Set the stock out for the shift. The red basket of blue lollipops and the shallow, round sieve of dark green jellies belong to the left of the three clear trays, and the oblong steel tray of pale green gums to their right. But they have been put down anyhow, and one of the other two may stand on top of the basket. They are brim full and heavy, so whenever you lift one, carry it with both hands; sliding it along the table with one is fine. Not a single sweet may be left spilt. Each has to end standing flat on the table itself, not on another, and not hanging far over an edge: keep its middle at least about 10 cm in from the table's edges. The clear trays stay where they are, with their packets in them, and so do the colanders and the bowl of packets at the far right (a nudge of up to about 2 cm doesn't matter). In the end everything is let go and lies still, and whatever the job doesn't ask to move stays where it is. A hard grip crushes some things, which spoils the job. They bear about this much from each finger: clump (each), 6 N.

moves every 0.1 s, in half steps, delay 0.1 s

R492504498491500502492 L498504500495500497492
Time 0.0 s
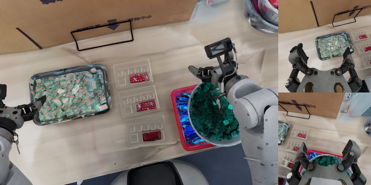C578 R555685316468559574592502538121e594678200 L414677286503558581600501495121e452674176

R486508497485502503492 L496508499492498492492
R472508496474502506478 L493512503485498486478
R461512493465502508482 L491518502478498480482e440486513
R451508497462500512472 L487518503478498478472e424478511
R448508496460498513481e489492582 L485526501476500480480
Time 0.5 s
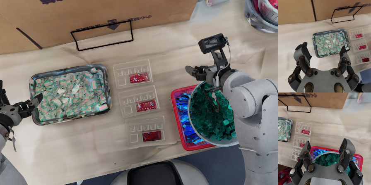C578 R550690313466573559593515535094e591678210 L413681285510568573599487498095e444672179

R444506495460496511475e589464611 L485530503474502478474
R443506497461494509484 L484528507476502478483e433470523
R457512498463492502477 L482532506476502478476e428464516
R445506497464492506485e538440601 L479540503476504478484
R437506498463490508479 L478542505477504476478
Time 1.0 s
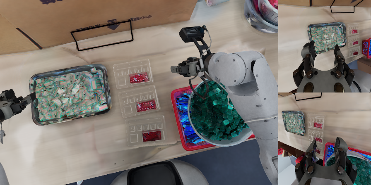C578 R533692309454585526588539528057e601670233 L410689286527578557594467501057e429665185

R431506498463490510486 L476542507477504476485e432448527
R404514490469492517478 L470554505477504474477e442448538
R383524481475496521484 L465564502479502475484
R376544467493508521485e450522484 L467564500489498479485
R379554465510518519492e464538451 L470560503497494485492
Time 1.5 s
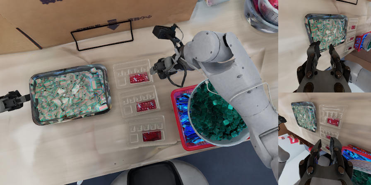C578 R510697307441581502580557520025e593666244 L403703287546579541585448505026e417655194

R406566455520522513495 L477552501504490491494e484484498
R416562456524526510500 L482544498507488496500e482490479
R426558458525528508500 L480546487506490501500
R426556458527528508500 L486546491506490501500
R426562464527526508500 L489544495506490501500
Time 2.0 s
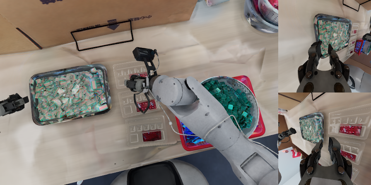C578 R488711302438570536578561514019e583675227 L398714287546574550581443510019e415653195

R422568465523524507500 L490544500508488500500
R436562483514518503500 L497538503506492499500
R446550493506510501500 L503532503
R472524506504504501500 L503514505
R487506501 L501502504
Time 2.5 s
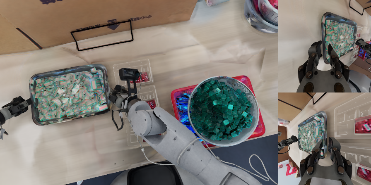C578 R474724299444560556578562512019e570678213 L396723288542571556581443512019e417655194

R499496504
hold
hold
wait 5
R492508506 L507510506500498500500
R484518515 L514520511
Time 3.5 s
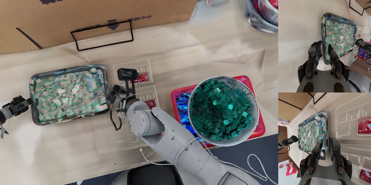C578 R473725299443560556578562512019e568677213 L397724288542571556581443512019e417655195

R480520516 L517522514
R482516514 L513520515
R485512511 L509514514
R488510509 L508512510
R493506504500500500482 L505504505500498500482
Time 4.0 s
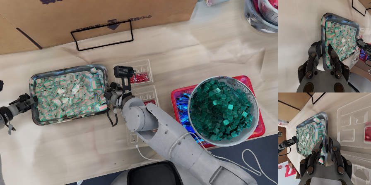C578 R469728303444560557578562512019e564676217 L400729292542571556581443513019e419655199

R498502501500500500482 L502502500500498500482
R499500498500500502492 L500500500502500500491
R499500498500500502495 L500500500500500500495
R499500498500500502495 L498500500500500500495
R499500498500500500495 L498500500500500500495
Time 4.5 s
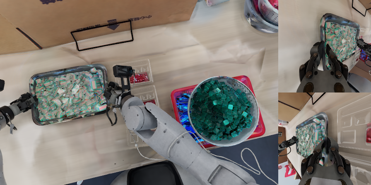C578 R469729303443560557578562512006e564676217 L400729292541571557581443512006e419655199

R496492499 L502492500
R494484499 L504484499
R494466499 L502466500
R494448501 L501450504
R491446502 L500450508
R494454501 L501458506
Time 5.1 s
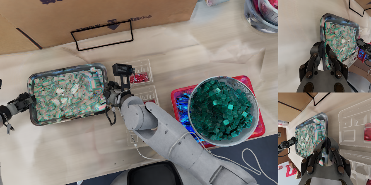C578 R469724303444561556578561511006e564676217 L400723291541572556581443514006e419656195

R494472499e508500510 L501476502
R494484501e506500510 L501488504
R493490503 L501494504
R493488504 L501492506
R493488503 L501492506
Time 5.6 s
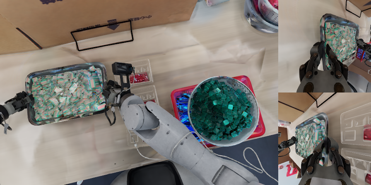C578 R469720303444561556578561511006e566676218 L400720291541572556581443513006e418656193

R493488503 L501494504
R493490503 L501494504
R496492501 L501496502
R496494501 L503498503
R496494499
R496496499
R501478502 L507482504
R505460505 L513464507
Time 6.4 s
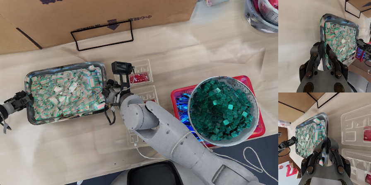C578 R469719303444561556578561511006e567676219 L400719292541572556581443513006e418656193

R534452522 L542454522
R562452535 L567456536
R593470551 L599472550
R606486558 L614488556502500500495
R617496560 L625498556
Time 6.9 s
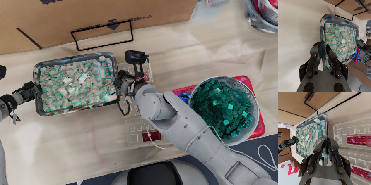C578 R483711311443560556578562512006e576677222 L414710300540572557581443514006e422659193

R618498558 L625498554
R617498554500500500495 L625498552
R620498551e555494501 L626498550
R620498547e552494498 L629496547
R621500545500500500495 L630496543500502498495
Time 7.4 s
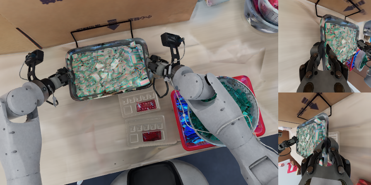C578 R512710324443560556578562512006e592675225 L443711313539572557581443515006e433664199

R624500541 L633496539
R626502540 L633496537
R627502536 L633496535
R628504532 L634496532
R629504528498500500495 L636496526500502500495e576504528
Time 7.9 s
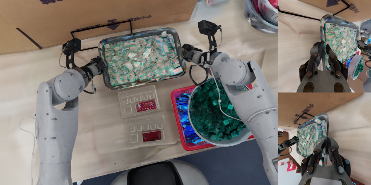C578 R542710334442560556577562513006e606672226 L473711322539572558581443516006e447666206

R629504526 L636496524e580500527
R630502522e534482504 L639496522
R629500520500500500495e531482507 L637494520
R627506518 L636498517502502499495
R628512516 L636504516
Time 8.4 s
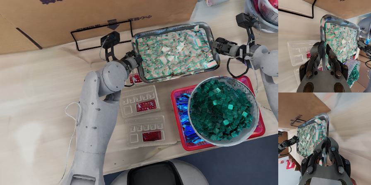C578 R573710340442560555577562514006e616667227 L504711328539572558581443516006e465665213

R608536513 L615528510
R586554510 L595546508
R551564504 L559556504
R526562502 L534554502
R508548502 L516542502e499484520
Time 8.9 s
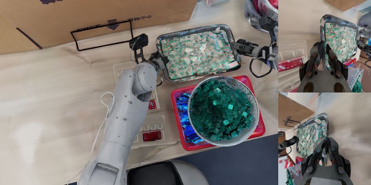C578 R594721343442560555577562514006e619662233 L525722330539571558580443516006e477660219

R502536500 L510530500e496488518
R500522502 L506516501
R500518500 L506512501
R502514499 L506510499
R503514497 L503512495
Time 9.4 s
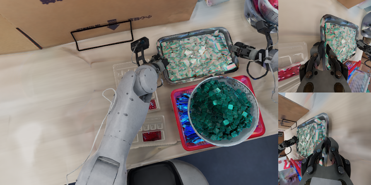C578 R595728343442559556577562514006e616662236 L526728331540571558580443515006e477658222

R501512496498498500514 L503510495498500501514
R501510496498498500509 L503508495498498501509
R501506496498500500506 L503504497500500500506e491500502
R507508496 L499504498e489502502
R508508494 L497504497
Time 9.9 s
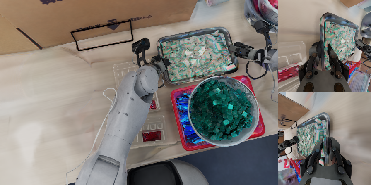C578 R594728344441559555577562515015e616662237 L527729330540571558580442516014e477657223

R508508494
R507508496
R507504497 L499504498
R504502499 L496504499
L496504499
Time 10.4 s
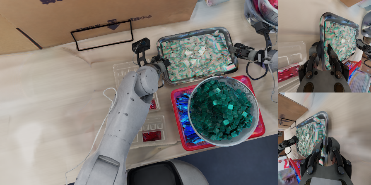C578 R595729343441560555577562515015e616662237 L527729330540571558580442515014e476657223

L498502500
hold
hold
R513488489 L492488490
R524476477 L487474478
R542454454499498498500 L481452457
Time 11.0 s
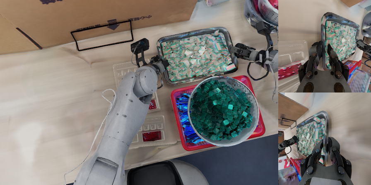C578 R596728342441560555577562514015e618662234 L526728329539571558580443516014e474660220

R550438434 L482436438498502500500
R544430416496494491500 L498426419496504501500
R529432402491490488500 L518422408494506501500
R512432398489486485500 L534424401492508500500
R505436399490486483500 L536430400491508502500
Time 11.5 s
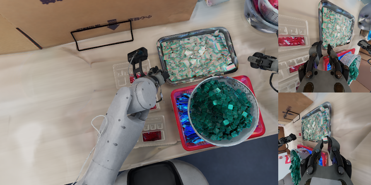C578 R605711323442566549579559514015e632658215 L524712310539575553581445518014e466669205

R500440395489486485505 L541434397491508502505
R501446391487488485505e528468424 L541440395492508500505
R504456388486488482500 L542448391490508500500
R502462387487488485500 L541456388489508502500e513510462
R498476395487488485500 L543468395489508502500e533512454
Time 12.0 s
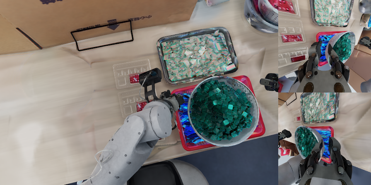C578 R606697297448578535585549518019e640649197 L533698283540581543584449519018e462672197

R497484401487490485500e519452439 L549478398488506499500
R490502436492494490500e521450462 L539498437492504498500
R486522464493494494500 L534512469495502497500e551504459
R490518483494498499500 L515514489e539502472
R495506495 L508504494
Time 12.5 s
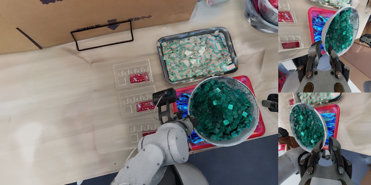C578 R604696280453585525588543519019e643642187 L542696267541584536585450519018e470674188

hold
hold
hold
R489512504502498500500 L506510508496506499500
R480522508 L514520511490510498500
R480528508 L513524513492506498500
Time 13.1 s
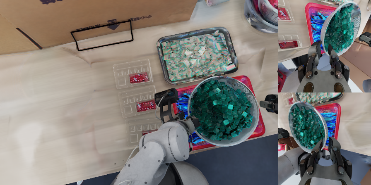C578 R603698280453585525588543520019e643642187 L543698267543585532585450518018e472674187

R484528508e512486517 L511524513e532496495
R490516506e511486513 L506516508e517498498
R494512499 L508512502
R495512503 L505512505
R497510503500500500481 L506508501498500500481
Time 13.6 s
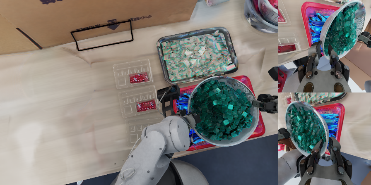C578 R599703282453585525588543520019e645640190 L546702270544585529585450518018e475673188

R500502502500500500481 L502502499498500500481
R500500502500500500491 L500500500500500500491
L504496499500500500495
L504496499500500500495
L504496499500502500495
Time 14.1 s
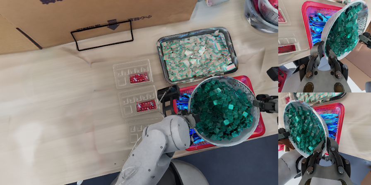C578 R599704282454585525588542520005e645640190 L546703270543585529585451519006e476673189

R496488501 L504486499
R496478501 L506478499
R495462503 L506462501e511496507
R496454501 L506452499e512496509
R497468503 L508464500
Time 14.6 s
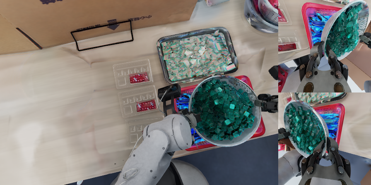C578 R599700282454585524588542519005e645640190 L545699270542586528585452519006e476673190

R495486503e506488501 L508484500
R496496501e506490501 L507494497
R496496501 L507494497
R496496501 L507494497
R496496501 L507494497
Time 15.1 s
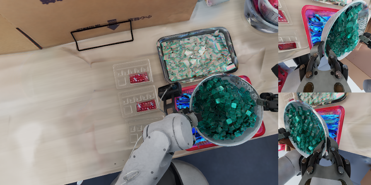C578 R599697282454585525588542519005e646638191 L545697270543586529585451519006e476672191

R496496501 L507494497
R496496499 L507494497
R478496505 L487494501
R459496509 L470494507
R422494517 L432494517
R396494523 L407494521
R376492528 L387494527
R370492529502494500496 L380492529e403496512
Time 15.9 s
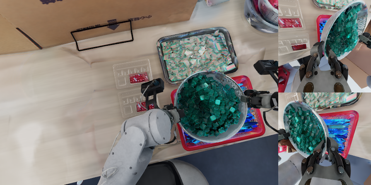C578 R584698285454585525589543517005e647638200 L530697274543586528585451519006e467673192

R366490530504494501496 L378492531
R366488530504494501496e456554599 L376492530
R363484533504494501496e428588586 L376492530
R357482538505496505496 L371492533
R357484538505498505497 L371494533
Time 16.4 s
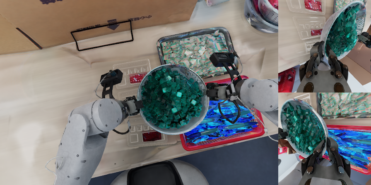C578 R553699291456587523589541518005e639646224 L499696280544586528585451518006e445670194

R358484536505498505497 L371496533
R358484536503498505497 L371496533e427466505
R358486535503498505497 L371496531e427462505
R358486535503498505497e376534557 L371496531
R359484533e369526549 L374496530
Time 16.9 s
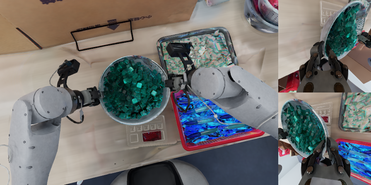C578 R521699299455586524589541519005e614659242 L467696288544585528585451518006e428663195

R357486530 L372494529
R357484530 L372494529e442450519
R359484531 L373494532e441442523
R357484530 L371494531
R368502529e364488501 L383512528
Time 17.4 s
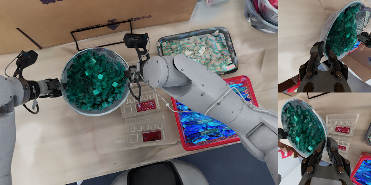C578 R489699307454586524589542518005e584661252 L435696296543586528585451518006e417652200

R377516525e368486485 L393528526
R407552513 L422560519e491466539
R430576510 L445584516e503472542
R459576501 L472584504
R477564495 L489572502
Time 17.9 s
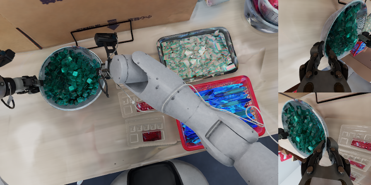C578 R467712312454585525589542520005e559658250 L413710301543586529585451518006e415644210

R486542497 L499550504
R486530497 L501536502
R488516499 L500522502
R490508498 L501516502
R490502500 L500508502
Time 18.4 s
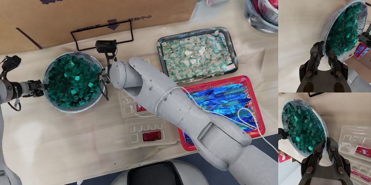C578 R467723312455586525589542519005e555658247 L412721301543586528585451519006e419644216

R490500500 L500506502
R492500498502498500514 L501504502502500499514
R495500497500498500512 L503502503500500498511
R495500497500498500509 L501500502500500500508
L494500499e493496496
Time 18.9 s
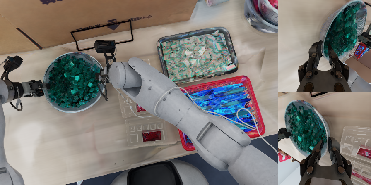C578 R465723312453585525588543520015e554658247 L413723301544585529585450518015e420643217

L494500499
L495500497
L494498499
L497502497
L497502497
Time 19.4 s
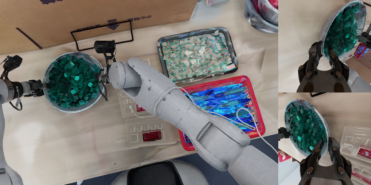C578 R465723312453585525588543520016e554658247 L413722301544585529585450518016e419643217

hold
hold
hold
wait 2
R512480493 L491482494
R524460487 L482464488
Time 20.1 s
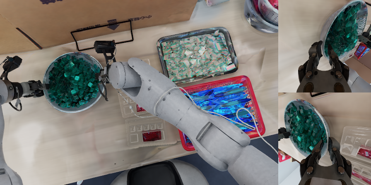C578 R465723312453585525588542520016e556658247 L412722301544585528585451519016e419643216

R547450484 L492456480
R564450480 L510456476
R600454478 L550464469
R623460475498500500500 L582470466501500502500
R641470478499502498506e618530470 L607478464501502502506e479516423
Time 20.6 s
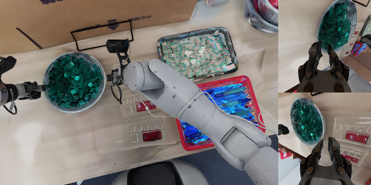C578 R480709306453585524588543521016e573664246 L416711296543586529585451520016e413646204

R641470478498502500506e613522463 L612482463501504502506e484508439
R639474475498502500506 L614488459501506504507
R643478476 L620488462
R644482474 L621488465
R644484474498500500500 L621490465501502502500
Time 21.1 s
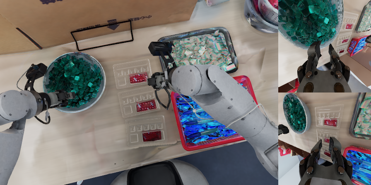C578 R514702300453585523588543520023e602667238 L444706288541586530586453519024e411650190

R644490474497502497505 L625492466
R648494475497502497505 L628492464
R645498470 L625494466502502500505
R648502473e607436429 L627496466501502502505
R647508471497502495500e599424427 L628498464
